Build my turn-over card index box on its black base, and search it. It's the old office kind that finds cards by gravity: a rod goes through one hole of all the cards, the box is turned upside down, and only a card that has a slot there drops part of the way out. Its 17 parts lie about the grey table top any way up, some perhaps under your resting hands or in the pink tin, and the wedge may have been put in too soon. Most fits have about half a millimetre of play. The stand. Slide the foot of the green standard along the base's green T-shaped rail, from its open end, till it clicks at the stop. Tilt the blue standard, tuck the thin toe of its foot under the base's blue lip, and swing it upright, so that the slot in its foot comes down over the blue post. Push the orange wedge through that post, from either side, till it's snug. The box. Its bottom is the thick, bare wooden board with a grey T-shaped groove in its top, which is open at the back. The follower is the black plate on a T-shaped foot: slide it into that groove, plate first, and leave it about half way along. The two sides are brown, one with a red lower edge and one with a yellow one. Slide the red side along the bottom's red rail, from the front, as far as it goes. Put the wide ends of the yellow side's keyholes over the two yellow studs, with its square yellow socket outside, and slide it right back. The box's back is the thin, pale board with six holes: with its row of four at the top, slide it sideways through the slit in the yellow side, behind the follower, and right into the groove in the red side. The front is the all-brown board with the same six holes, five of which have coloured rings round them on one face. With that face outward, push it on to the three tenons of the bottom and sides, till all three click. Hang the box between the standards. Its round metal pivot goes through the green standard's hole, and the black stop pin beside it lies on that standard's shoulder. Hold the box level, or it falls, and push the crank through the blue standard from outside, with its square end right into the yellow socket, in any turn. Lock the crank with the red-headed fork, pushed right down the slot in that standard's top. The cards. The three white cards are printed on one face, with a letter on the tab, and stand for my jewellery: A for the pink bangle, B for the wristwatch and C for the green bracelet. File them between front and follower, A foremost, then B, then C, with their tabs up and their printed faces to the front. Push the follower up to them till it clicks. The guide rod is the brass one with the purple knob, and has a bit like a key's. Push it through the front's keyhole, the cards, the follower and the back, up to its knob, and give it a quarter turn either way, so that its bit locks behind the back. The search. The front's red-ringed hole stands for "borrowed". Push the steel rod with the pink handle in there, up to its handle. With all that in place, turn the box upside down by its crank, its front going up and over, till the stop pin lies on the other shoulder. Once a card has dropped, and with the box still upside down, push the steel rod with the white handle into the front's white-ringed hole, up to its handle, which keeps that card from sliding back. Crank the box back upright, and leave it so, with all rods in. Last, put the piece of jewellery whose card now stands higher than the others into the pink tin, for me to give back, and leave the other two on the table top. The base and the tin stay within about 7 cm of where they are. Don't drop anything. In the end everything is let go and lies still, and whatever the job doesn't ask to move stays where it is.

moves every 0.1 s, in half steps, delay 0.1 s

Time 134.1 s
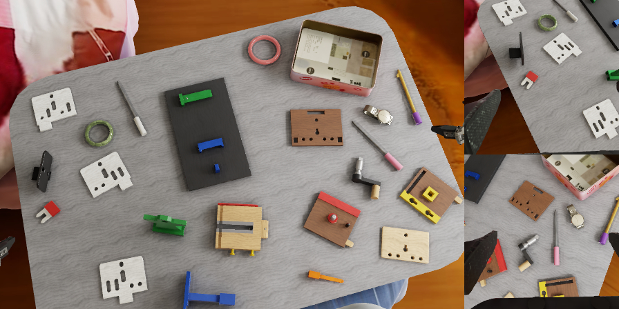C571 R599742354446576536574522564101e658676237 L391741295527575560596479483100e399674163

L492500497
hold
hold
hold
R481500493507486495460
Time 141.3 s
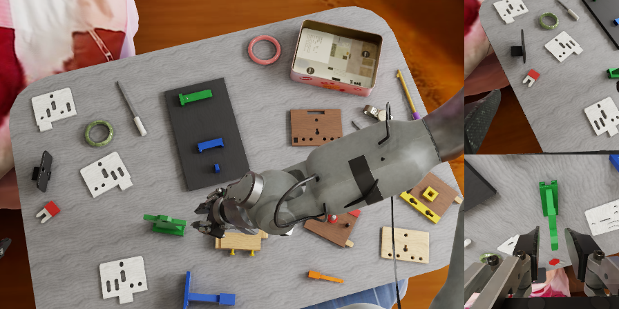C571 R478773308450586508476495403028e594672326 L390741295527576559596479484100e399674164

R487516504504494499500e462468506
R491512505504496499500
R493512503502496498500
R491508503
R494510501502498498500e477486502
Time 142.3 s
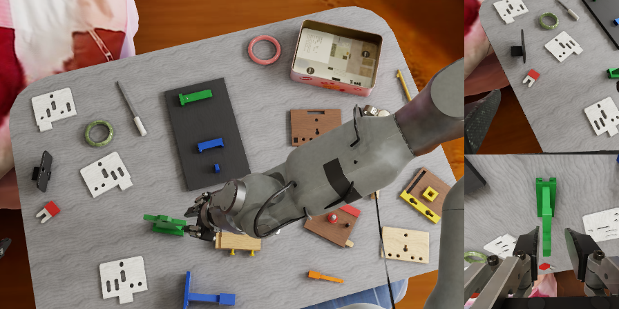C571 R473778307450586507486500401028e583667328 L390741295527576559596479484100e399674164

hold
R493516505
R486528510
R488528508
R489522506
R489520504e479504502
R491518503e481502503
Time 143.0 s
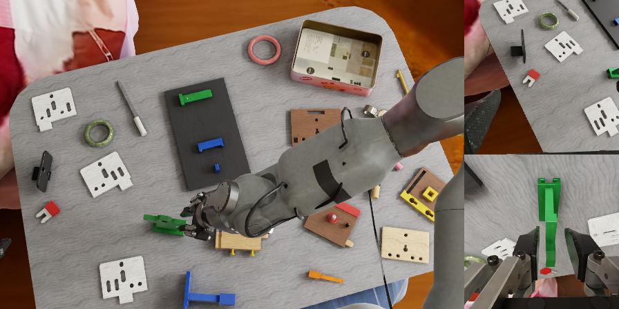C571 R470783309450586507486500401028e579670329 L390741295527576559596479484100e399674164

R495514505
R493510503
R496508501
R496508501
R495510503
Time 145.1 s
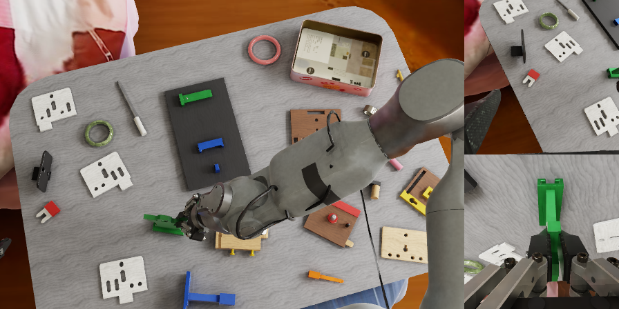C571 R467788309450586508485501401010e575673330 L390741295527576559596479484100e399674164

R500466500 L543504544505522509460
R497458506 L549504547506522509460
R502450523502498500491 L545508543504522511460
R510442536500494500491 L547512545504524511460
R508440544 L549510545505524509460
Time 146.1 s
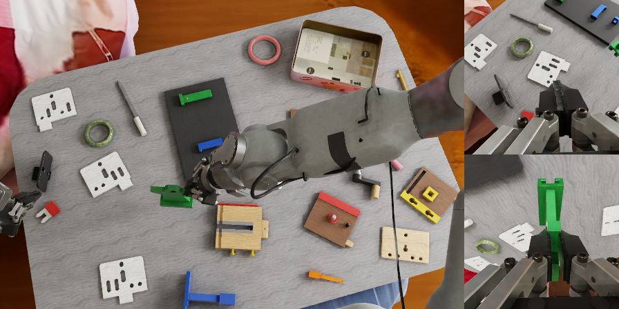C571 R473771323450587503494500400010e585656326 L409745315535576555586497449000e389676183

R521488563502492500491e508466489 L533520534505518509500
R526486584504494501491e506462487 L542524538505522509500
R519490562 L528516525501514506500
R518492558502498500491 L526518525501514506500
R521492565500494502491 L533522534505518509500
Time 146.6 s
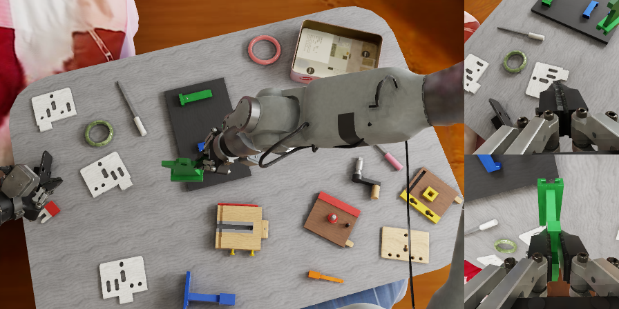C571 R478769336450587500500500400010e588651324 L417749323537577552577505437000e386677194

R526490584502494500491 L540526538505522509500
R519492562e496488497 L526520525501514506500e493490541
R516494560502498500491 L526520525501514506500e494486544
R519498564500494500491 L528520535506518509500
R528498584502494500491 L536526539506520509500
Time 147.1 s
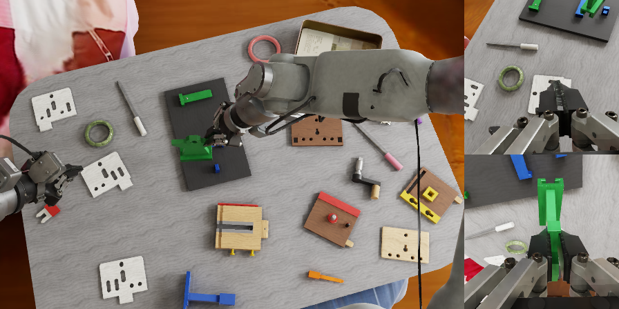C571 R483768350450587496507499400010e588649324 L425755331539578548566512426000e383676206

R520498560 L522520524503512507500
R518500558502498500491 L524522525501514506500
R520502560500492500491 L529526532505518509500
R528504580502494500491 L538532535504520511500
R520502560 L524524523501514506500
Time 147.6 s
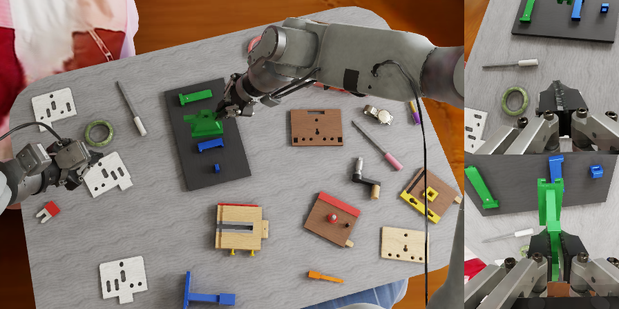C571 R489769365450586493513499401010e586652325 L433760339541580545552521417000e383676219

R520504558502498500491 L524522525503514507500e506492548
R520506560500492500491 L525530531505518509500e508490558
R526510580502494498491 L534532537504522511500
R520506560 L519520528503512509500
R518510556502496500491 L522520526503512507500
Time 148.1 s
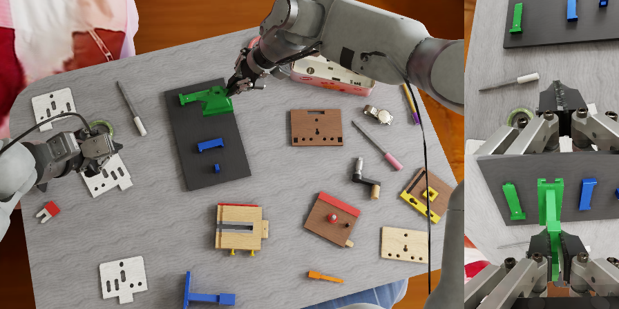C571 R494771379451586490518499402010e581658327 L440767346541581541537526411000e385676233

R522516561502492502491 L527532529505518509500
R527522576502494500491 L536536535505522509500
R522514557 L522526524503514507500
R514520549504498499491 L522528526503514509500
R512528545502496500491 L532538536504522511500e529496568
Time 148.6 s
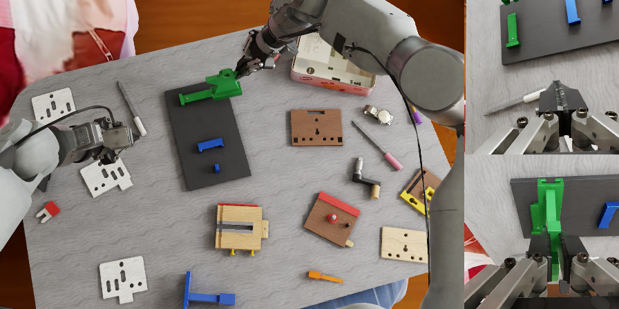C571 R499776391451586487524499403010e574669329 L447773354541583538521532408000e389677246

R511532543500496500491 L538536535505522509500e532494571
R505528529 L528536537504520511500
R493524517 L531538544506522513500
R489522506 L534536537504520511500
R491510503 L533540534504520511500
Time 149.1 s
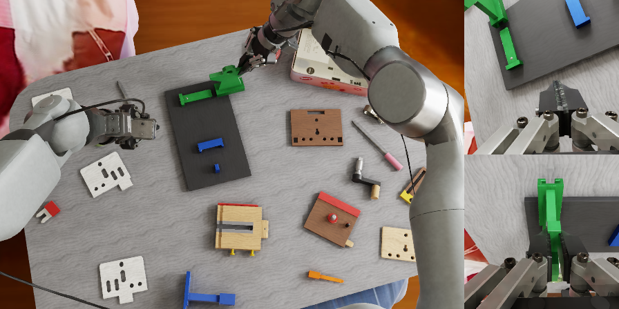C571 R500784397452586486527499404010e567680330 L457782363541585533498537407000e398678263

R497498504 L531544540506524513500
L534540537504522511500e552502562
L530540536505518509500e557502559
L524540537504518511500
L519530530505516509500
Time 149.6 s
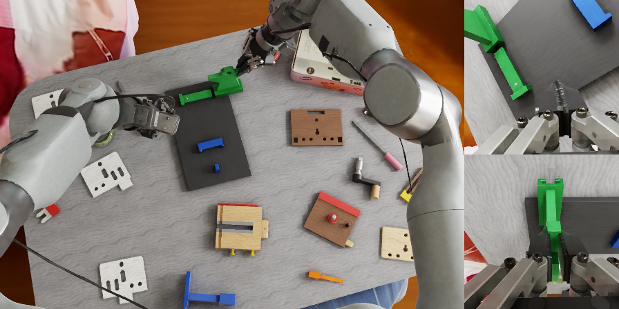C571 R500785397452586486527499404010e566681330 L466792373539587529477540411000e410680277

L513532519501508504500
L508534514
L509532508
L507524505e522500516
L504520503e520494516
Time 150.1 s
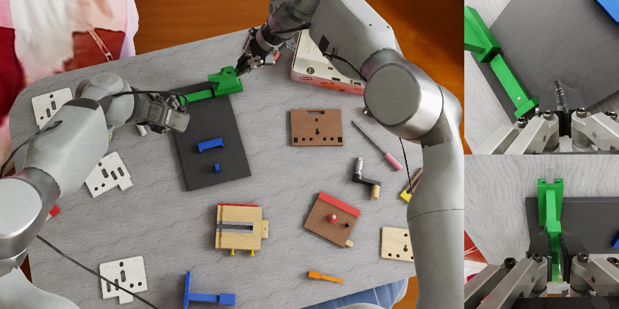C571 R499785397451586486527500404010e566681330 L470799377538588528471540413000e417685283

L496516501
L496512501
L498512500
L497514491
L496518487
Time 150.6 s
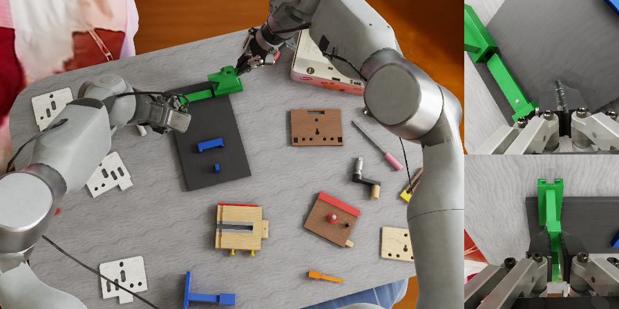C571 R499785397451586486527500404010e566681330 L470802378538588529471541413000e420684285

L495522483e504494503
L493522482e505492505
L491522482
L493522482
L493522482
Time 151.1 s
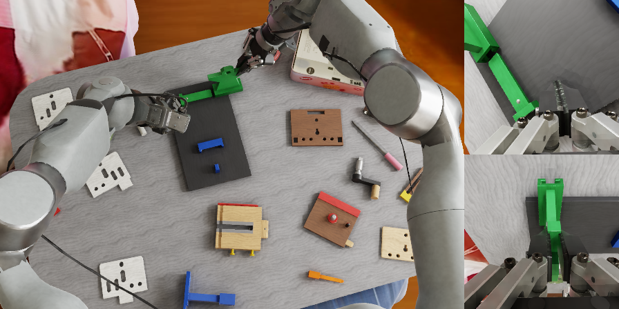C571 R499785397451586486527500404010e566681330 L470802378539587530472542414000e420683285

L493522482
L493522482
L493522482
L493522482
L493522482
L493522482
L493522482
L493522482
L493522482
L493522482
R496500497 L493522482
R491500492502502500491 L493522482
R487502492 L493522482
R486504487 L493522482
R487504492 L493522482
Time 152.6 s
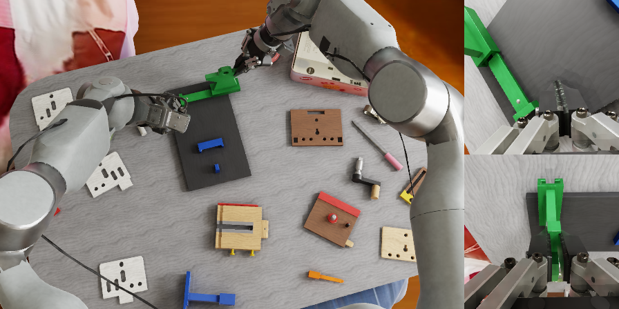C571 R498784397451586488525501403010e567679330 L470802378539587530472542414000e420683285

R483504491 L493522482
R479502490 L493522482
R475502490 L493522482
R472502487 L493522482
R474502487 L493522482
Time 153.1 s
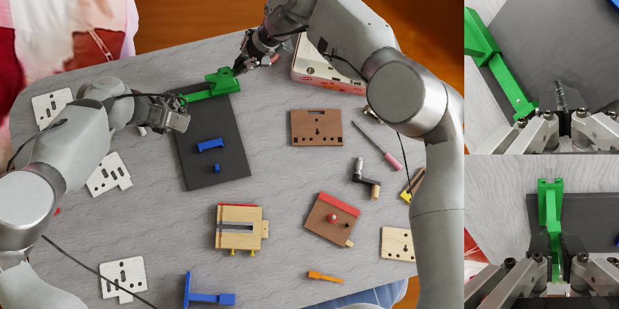C571 R498785397452587488525501403010e567679330 L470802378539587530472542414000e420683285

R474502487 L493522482
R476502488 L493522482
R476504488 L493522482
R478504488 L493522482
R478504488 L493522482
R478504488 L493522482
R478504488 L493522482
R478504488 L493522482
R478504488 L493522482
R478504488 L493522482
R478504488 L493522482
R478504488 L493522482
R485504491 L493522482
R493502495 L493522482
R493502495 L493522482
R496502497 L493522482
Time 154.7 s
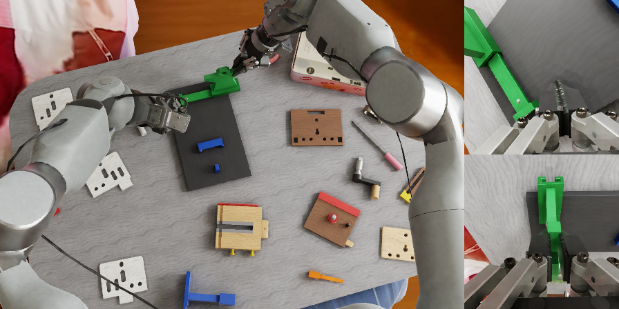C571 R497784396452587488525501403010e567679330 L470802378539587530472542414000e420683285

R500502500500500500491 L493522482
R504502501 L493522482
R504502501 L493522482
R508502499500500502491 L493522482
R513502498499500506491 L493522482
R513504498497500506491 L493522482
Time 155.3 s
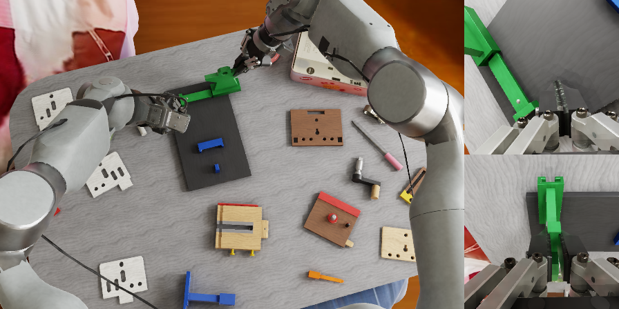C571 R498784397450586488526501403010e567679330 L470802378539587530472542414000e420683285

R505504497 L493522482
R498504498 L493522482
R496502497 L493522482
R496502497 L493522482
R498504498 L493522482
R498504498 L493522482
R498502498 L493522482
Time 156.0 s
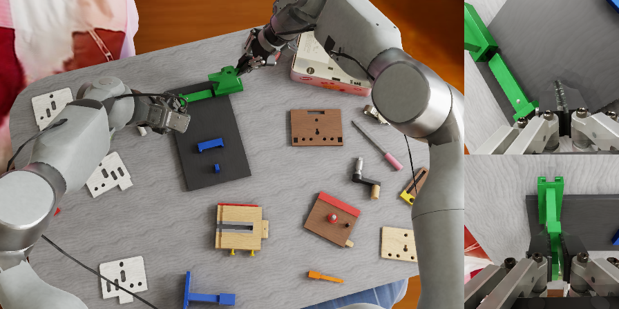C571 R500784397449585487525501403010e569680330 L470802378539587530472542414000e420683285

R497502495 L493522482
R497502495 L493522482
L493522482
L493522482
L493522482
L493522482
R494502499 L493522482
R489502496 L493522482
R485502495 L493522482
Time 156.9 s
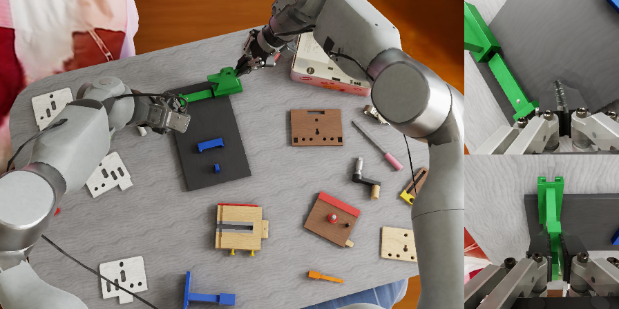C571 R499785396449585487525500403010e569680330 L470802378539587530472542414000e420683285

R485502493 L493522482
R485500495 L493522482
R483500495 L493522482
R479502494 L493522482
R475502492 L493522482
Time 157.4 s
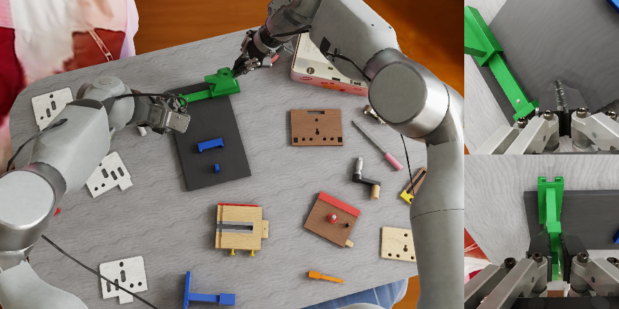C571 R497785396450585487525500403010e568680330 L470802378539587530472542414000e420683285

R475502492 L493522482
R475502492 L493522482
R475502492 L493522482
R475502492 L493522482
R477502492 L493522482
R477502492 L493522482
R477502492 L493522482
R477502492 L493522482
R477502492 L493522482
R477502492 L493522482
R477502492 L493522482
R477502492 L493522482
R477502492 L493522482
R477502492 L493522482
R485502495 L493522482
R491502496 L493522482
R491502496 L493522482
R496502499 L493522482
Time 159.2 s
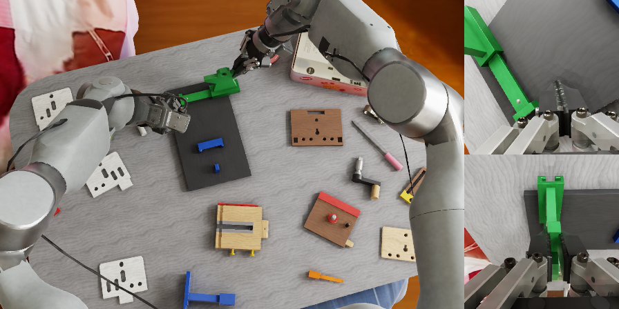C571 R497784396450585487525500403010e567680330 L470802378539587530472542414000e420683285

R500502500500500500491 L493522482
R504502501 L493522482
R508502501 L493522482
R512502502499500504491 L493522482
R514502502 L493522482
R510504502 L493522482
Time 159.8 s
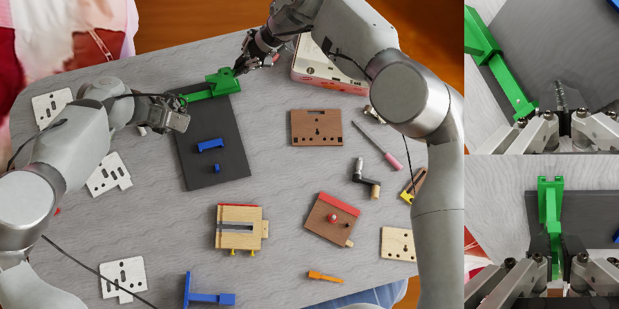C571 R498784396448585487526501403010e568680330 L470802378539587530472542414000e420683285

L493522482
L493522482
L493522482
L493522482
L493522482
L493522482
L493522482
L493522482
L493522482
L493522482
L493522482
L493522482
R494500497 L493522482
R489502494 L493522482
R485502493 L493522482
R485502493 L493522482
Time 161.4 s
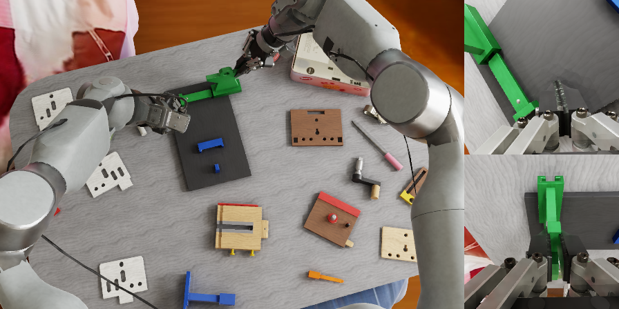C571 R498785396448584487525500403010e568681330 L470802378539587530472542414000e420683285

R487502494 L493522482
R483502493 L493522482
R479502492 L493522482
R475502492 L493522482
R473502489 L493522482
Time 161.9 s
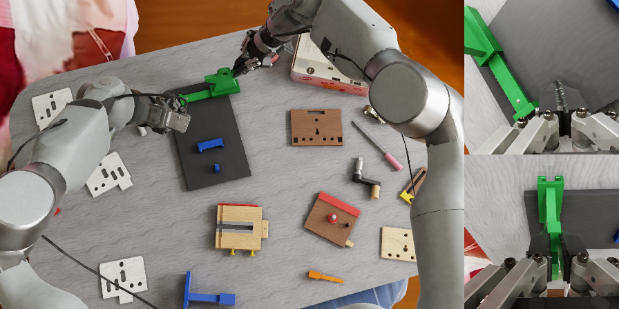C571 R497785396449585487525500403010e568680330 L470802378539587530472542414000e420683285

R475504490 L493522482
R475504490 L493522482
R475504490 L493522482
R475504490 L493522482
R475504490 L493522482
R475504490 L493522482
R475504490 L493522482
R475504490 L493522482
R475504490 L493522482
R475504490 L493522482
R475504490 L493522482
R475504490 L493522482
R477504490 L493522482
R483504493 L493522482
R491502494 L493522482
R491502494 L493522482
R496502497 L493522482
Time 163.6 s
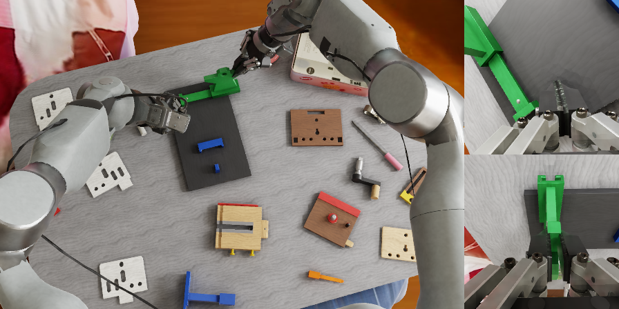C571 R497784396449585487525500403010e568680330 L470802378539587530472542414000e420683285

R500502498 L493522482
R504502501500500500491 L493522482
L493522482
R508502501 L493522482
R512500502500500502491 L493522482
R514500502 L493522482
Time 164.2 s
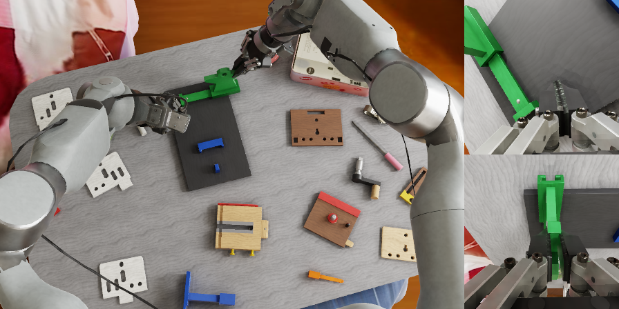C571 R497785396448584487526501403010e568680330 L470802378539587530472542414000e420683285

R511500504 L493522482
R504500501 L493522482
L493522482
L493522482
L493522482
L493522482
L493522482
L493522482
L493522482
L493522482
L493522482
L493522482
L493522482
R496500501500500502491 L493522482
R492498501 L493522482
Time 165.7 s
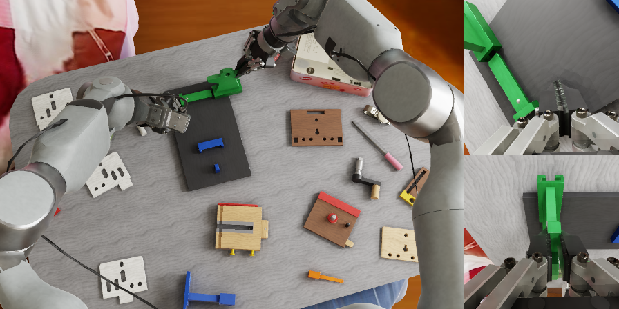C571 R499785396447584487526500403010e569681330 L470802378539587530472542414000e420683285

R486498498 L493522482
R481498495 L493522482
R481500495 L493522482
R481500493 L493522482
R479500492 L493522482
